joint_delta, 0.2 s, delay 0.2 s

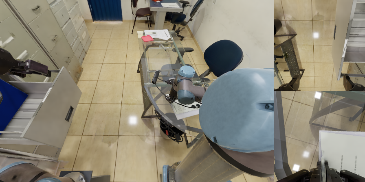R joints 78 -74 124 -141 -90 154, 488 -268 23, 1 0 -100, 26 -96 0, 9. L joints 71 -127 112 -101 -82 -16, 370 358 430, 47 -1 -88, 1 100 -1, 88. Camera 75 -4 732, 58 -1 -81, -1 -100 1

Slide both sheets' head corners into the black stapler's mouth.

R501502500498500501523
